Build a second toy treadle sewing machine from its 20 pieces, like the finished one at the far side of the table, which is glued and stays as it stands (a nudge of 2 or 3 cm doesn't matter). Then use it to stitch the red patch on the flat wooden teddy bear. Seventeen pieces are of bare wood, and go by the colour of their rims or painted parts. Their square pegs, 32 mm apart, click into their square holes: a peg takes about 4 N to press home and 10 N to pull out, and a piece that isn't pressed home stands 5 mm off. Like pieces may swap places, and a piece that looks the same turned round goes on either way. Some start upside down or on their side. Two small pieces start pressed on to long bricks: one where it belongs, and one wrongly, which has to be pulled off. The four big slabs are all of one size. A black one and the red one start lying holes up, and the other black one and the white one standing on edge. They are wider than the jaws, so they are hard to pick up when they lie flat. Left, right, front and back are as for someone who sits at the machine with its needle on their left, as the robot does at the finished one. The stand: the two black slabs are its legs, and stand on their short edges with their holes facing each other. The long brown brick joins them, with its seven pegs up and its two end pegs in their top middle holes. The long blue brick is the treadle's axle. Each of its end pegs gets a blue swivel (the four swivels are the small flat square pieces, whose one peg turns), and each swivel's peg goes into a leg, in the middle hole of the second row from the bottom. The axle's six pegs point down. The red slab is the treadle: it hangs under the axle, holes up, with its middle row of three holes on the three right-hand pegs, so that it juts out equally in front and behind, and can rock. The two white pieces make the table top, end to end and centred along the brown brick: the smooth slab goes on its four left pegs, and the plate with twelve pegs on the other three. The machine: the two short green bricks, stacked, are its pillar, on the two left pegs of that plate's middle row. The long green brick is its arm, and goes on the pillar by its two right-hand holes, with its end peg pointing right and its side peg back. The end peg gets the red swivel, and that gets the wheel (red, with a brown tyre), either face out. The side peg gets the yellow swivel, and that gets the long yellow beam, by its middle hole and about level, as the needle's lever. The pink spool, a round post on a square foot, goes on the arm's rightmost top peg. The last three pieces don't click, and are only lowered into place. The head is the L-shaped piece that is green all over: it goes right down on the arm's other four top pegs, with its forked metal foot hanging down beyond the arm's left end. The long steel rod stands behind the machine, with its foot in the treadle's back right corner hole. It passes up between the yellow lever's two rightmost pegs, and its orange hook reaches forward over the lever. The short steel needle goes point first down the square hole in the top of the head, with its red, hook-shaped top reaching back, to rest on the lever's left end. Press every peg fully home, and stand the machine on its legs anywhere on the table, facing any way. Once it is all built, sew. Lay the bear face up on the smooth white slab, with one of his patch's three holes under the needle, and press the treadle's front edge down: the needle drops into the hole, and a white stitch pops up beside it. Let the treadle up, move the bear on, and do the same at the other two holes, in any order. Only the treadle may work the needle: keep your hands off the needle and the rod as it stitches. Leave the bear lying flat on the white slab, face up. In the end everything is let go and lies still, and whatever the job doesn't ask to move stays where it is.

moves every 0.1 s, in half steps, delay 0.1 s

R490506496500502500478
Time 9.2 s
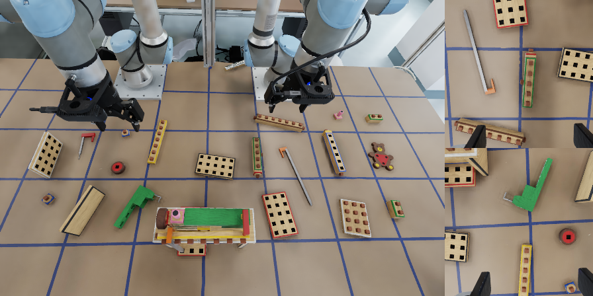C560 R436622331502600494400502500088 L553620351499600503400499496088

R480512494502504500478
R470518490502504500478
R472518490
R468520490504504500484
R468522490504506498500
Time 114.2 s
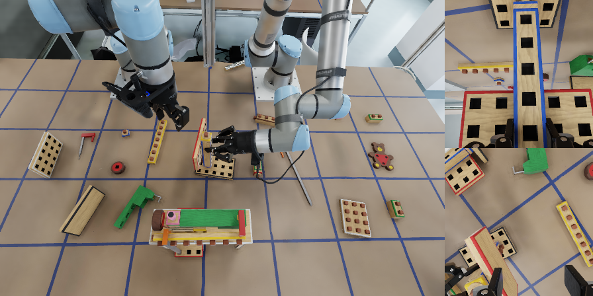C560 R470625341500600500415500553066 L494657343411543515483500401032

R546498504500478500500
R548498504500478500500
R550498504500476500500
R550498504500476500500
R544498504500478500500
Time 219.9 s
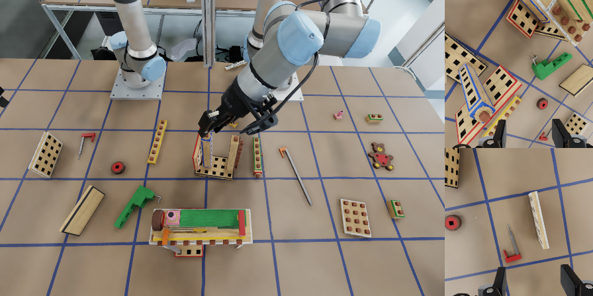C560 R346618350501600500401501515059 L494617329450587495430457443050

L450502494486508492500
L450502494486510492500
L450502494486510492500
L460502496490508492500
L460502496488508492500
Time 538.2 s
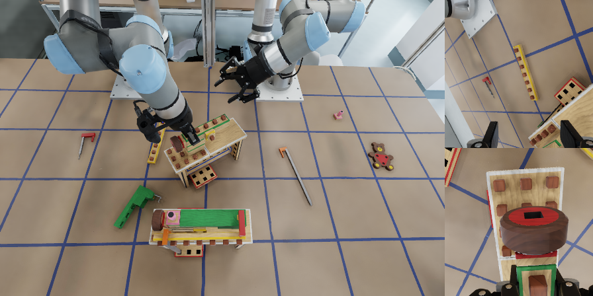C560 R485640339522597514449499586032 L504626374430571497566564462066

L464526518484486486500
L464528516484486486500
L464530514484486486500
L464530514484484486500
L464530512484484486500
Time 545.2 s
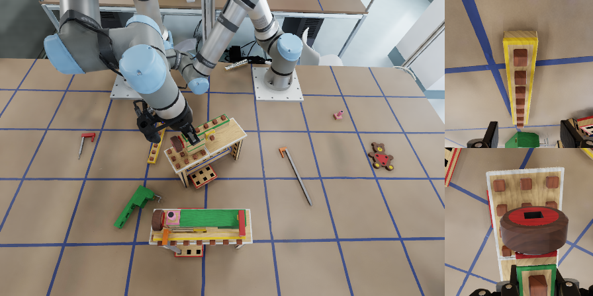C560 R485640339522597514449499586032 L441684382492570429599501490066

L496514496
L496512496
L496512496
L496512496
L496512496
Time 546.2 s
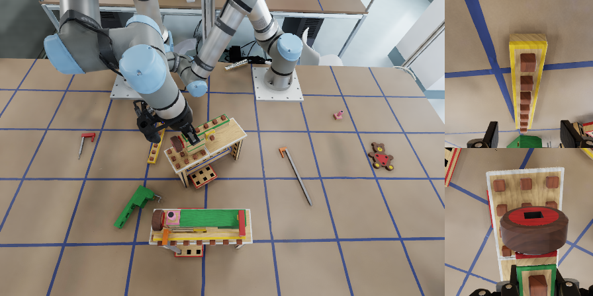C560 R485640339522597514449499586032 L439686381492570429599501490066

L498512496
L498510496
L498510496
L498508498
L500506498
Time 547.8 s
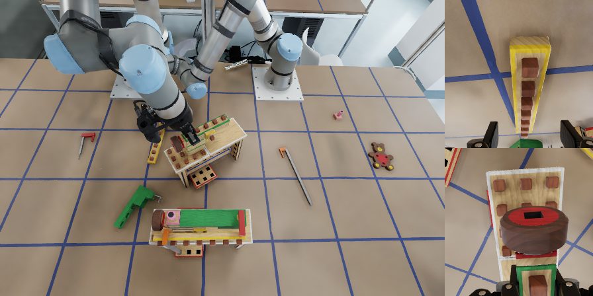C560 R485640339522597514449499586032 L439689379492571430599501490066

L496518478
L496518480
L496518480
L498516482
L498514482
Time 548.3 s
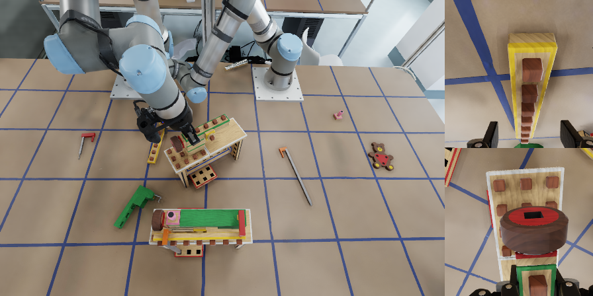C560 R485640339522597514449499586032 L439692376492571430599501490066

L498514484
L496512484
L496510486
L496510486
L496508488
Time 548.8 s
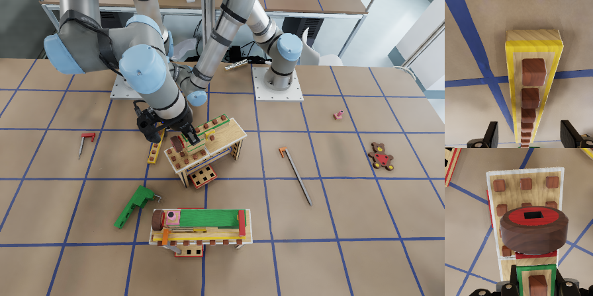C560 R485640339522597514449499586032 L438694374492571430599501490066

L498508490
L498506492
L498506492
L498504492
L498504492
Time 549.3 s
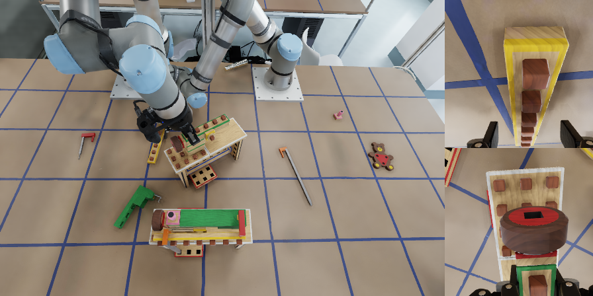C560 R485640339522597514449499586032 L438696373492571430599501490066

L498504492
L498504492
L496504494
L496504494
L496504494
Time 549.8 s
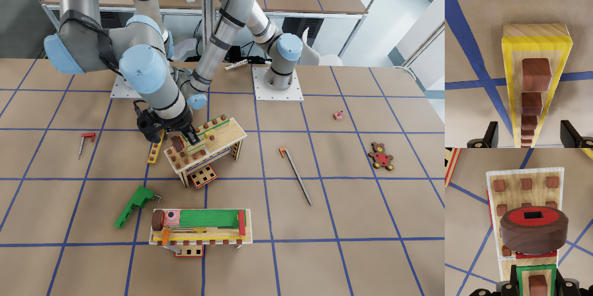C560 R485640339522597514449499586032 L438696372492571430599501490066

L498504494
L498504492
L498504492
L498504494
L498502496
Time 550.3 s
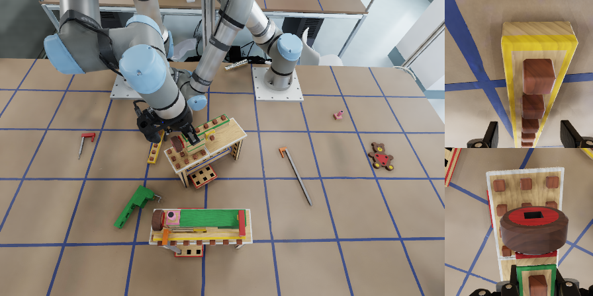C560 R485640339522597514449499586032 L438697371492571430599501490066

hold
L498498498500500500460
L498498498500500500460
L498498498500500500460
hold
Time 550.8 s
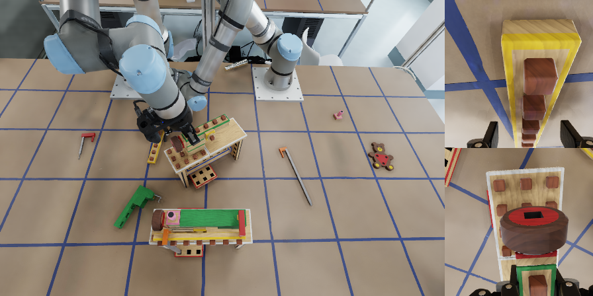C560 R485640339522597514449499586032 L438697370492571430599501490060

L500500500500500500460
L500500500500500500462
L500500500500500500469
L500500500500500500469
L500500500500500500469
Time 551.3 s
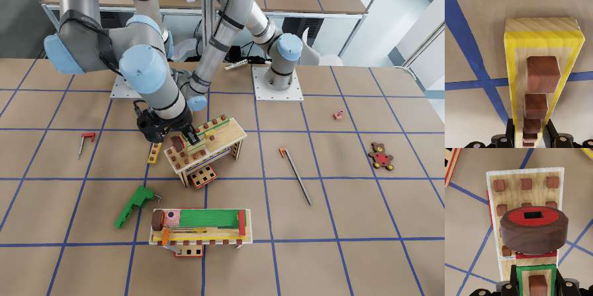C560 R485640339522597514449499586032 L438697370492571430599501490031

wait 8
L502476502
L502454502
L518416508
L532382512
L552358520
L568344524
L578338528
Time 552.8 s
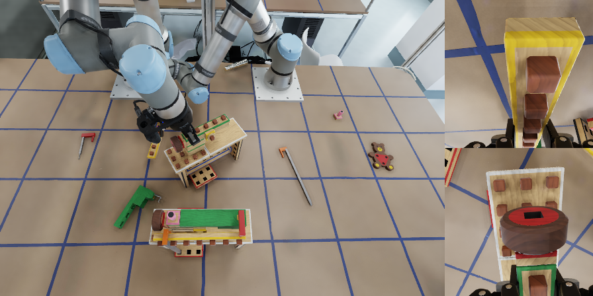C560 R485640339522597514449499586032 L441685371492571430599500490031

L564374522
L566374524
L570370526
L578356528
L584344530
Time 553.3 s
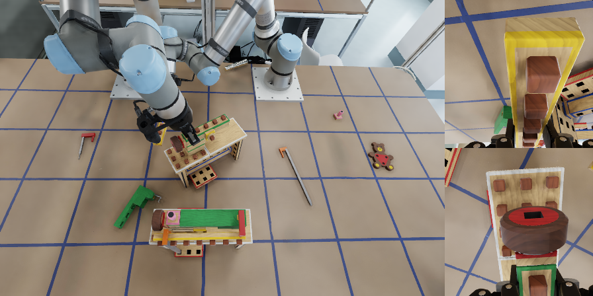C560 R485640339522597514449499586032 L452662375492571430599500490031

L566378524
L568376524
L570372526504504508490
L576358528510508516490
L582346532516514528490
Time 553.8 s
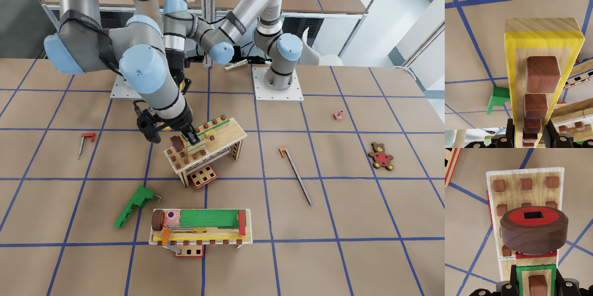C560 R485640339522597514449499586032 L463642379491571430599502489031

L584340534522520536490
L564376528518516530490
L564376530520518532490
L566372532520518534490
L572358534524520538490
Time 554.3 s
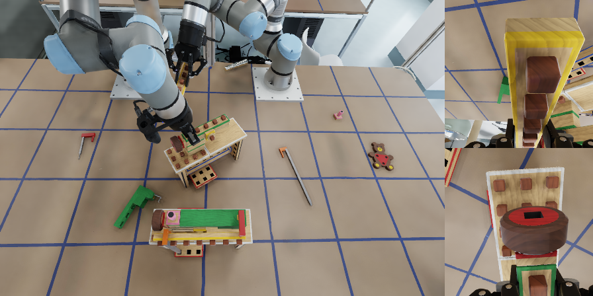C560 R485640339522597514449499586032 L474621383473575440596520482031

L578346536526522542490
L562378530520518534490
L562372530520518536490
L564368532520520536490
L574356530522522540490
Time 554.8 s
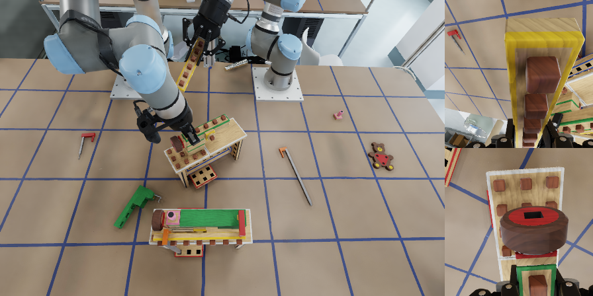C560 R485640339522597514449499586032 L484602387453575453589540476031

L582344528524522544490
L564376522518518534490
L552406508514514528490
L540438496510510522490
L536458484508508518490
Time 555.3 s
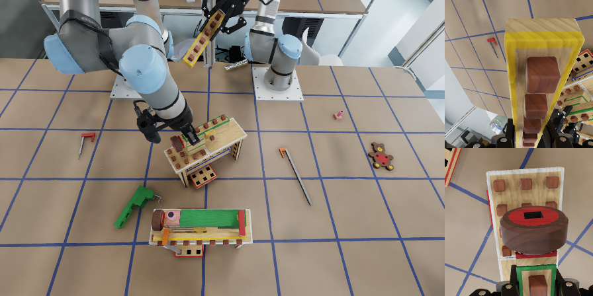C560 R485640339522597514449499586032 L494584390437570466577557473031

L534470478508506516490
L534474474508506514490
L534476472508506514490
L532478472508506514490
L528488468508508514490
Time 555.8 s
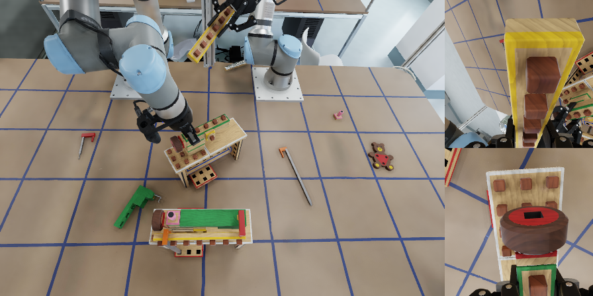C560 R485640339522597514449499586032 L499580386430566471572564473031

L524498464508508514490
L520506462508506514490
L518512460508506512490
L518514458508506512490
L518516458506506512490
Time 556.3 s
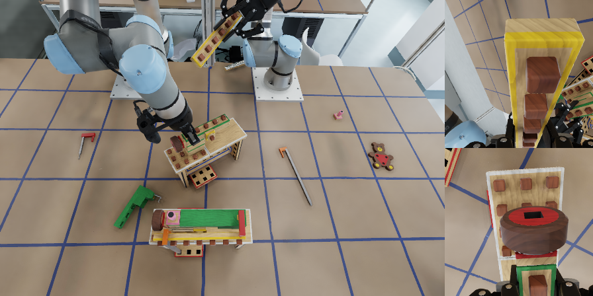C560 R485640339522597514449499586032 L503580380425562477566570474031

L518516458506506512490
L516516462506506512490
L516516462506506512490
L514518462508506512490
L514518462508506512490
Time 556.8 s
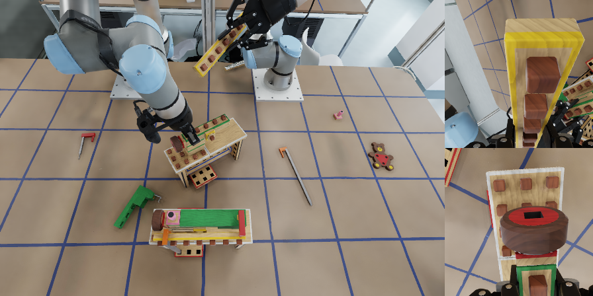C560 R485640339522597514449499586032 L505583374421558481561575474031

L514518460508506512490
L514520460508506512490
L514520458506506512490
L516520458506506512490
L514518462506506510490
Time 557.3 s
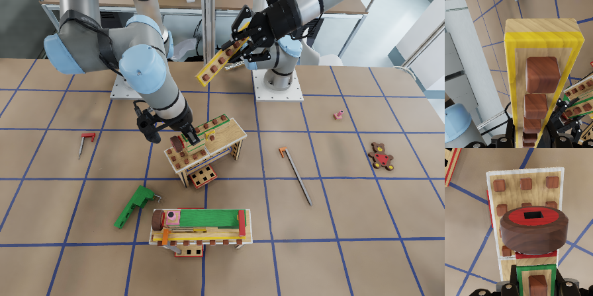C560 R485640339522597514449499586032 L507586368417554486555580475031

L514518462506506512490
L514518462508506512490
L514518462508506512490
L514518460508506512490
L514520460508506512490
